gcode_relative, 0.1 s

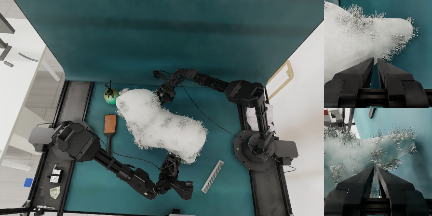R 157 44 150, -66 58 -47, 32 -35 -88, 0. L -98 -72 147, 65 -49 -59, -65 5 -76, 0. Camera -256 8 1010, 43 1 -90, 5 -100 2

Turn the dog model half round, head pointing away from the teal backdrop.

T1 G91 G1 X-3.8 Y5.3 Z-0.2 A-0.8 B1.3 C0.6 S0.0
T2 G91 G1 X5.4 Y-5.1 Z-0.7 A0.5 B-1.3 C-0.5 S0.0
